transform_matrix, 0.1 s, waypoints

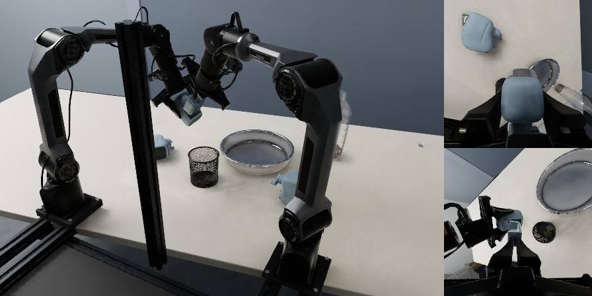R 270 36 262, 43 47 -77, -22 -77 -60, 3. L 331 104 194, 24 -26 -94, 76 -55 35, 60. Camera -594 -331 649, 82 28 -50, 33 -94 0
right matrix: 0.873 -0.221 0.435 0.270 -0.431 -0.768 0.475 0.036 0.229 -0.602 -0.765 0.262; gripper: 0.003
left matrix: 0.601 0.762 0.239 0.331 0.796 -0.546 -0.262 0.104 -0.069 0.348 -0.935 0.194; gripper: 0.060

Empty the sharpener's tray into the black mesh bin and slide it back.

right matrix: 0.878 -0.221 0.425 0.268 -0.421 -0.778 0.466 0.034 0.228 -0.588 -0.776 0.262; gripper: 0.000
left matrix: 0.591 0.767 0.248 0.336 0.804 -0.537 -0.256 0.110 -0.063 0.351 -0.934 0.193; gripper: 0.018
